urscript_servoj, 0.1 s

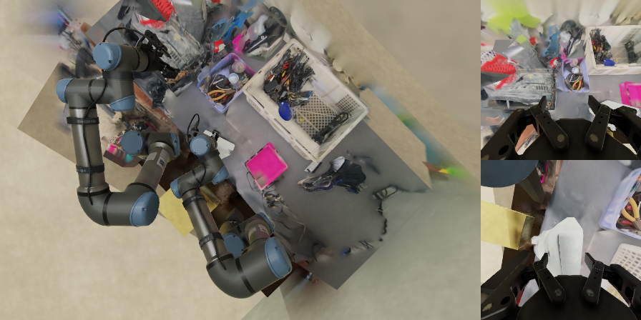R joints -14 -89 -119 -58 85 -34, 263 74 164, 11 4 -99, 94 33 11, 80. L joints -45 -53 -112 -86 70 41, 370 383 423, 47 -2 -88, 0 -100 2, 88. Camera 285 -99 1400, 2 2 -100, 72 -70 0
servoj([-0.2434, -1.5531, -2.0765, -1.0131, 1.4819, -0.5968]) # right
rq_move(23) # right
servoj([-0.7879, -0.9305, -1.9476, -1.4949, 1.2185, 0.7075]) # left
rq_move(0) # left

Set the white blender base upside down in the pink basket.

servoj([-0.2332, -1.5520, -2.0900, -0.9957, 1.4617, -0.5881]) # right
rq_move(24) # right
